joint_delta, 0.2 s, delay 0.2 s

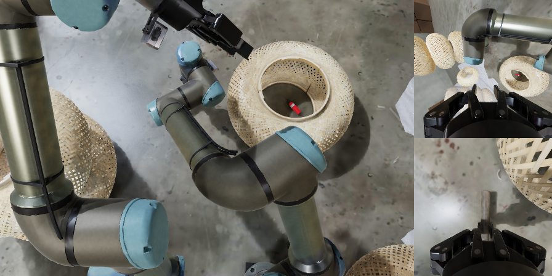R joints -54 -127 -87 -56 90 -97, 629 67 40, 0 0 -100, -73 -69 0, 23. L joints -86 -104 -36 -149 42 48, 462 -77 644, -17 -75 -64, 50 49 -71, 49. Camera 108 -81 1194, 30 8 -95, 10 -99 -5

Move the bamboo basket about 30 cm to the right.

R500484492524500500477 L500500500500500500499
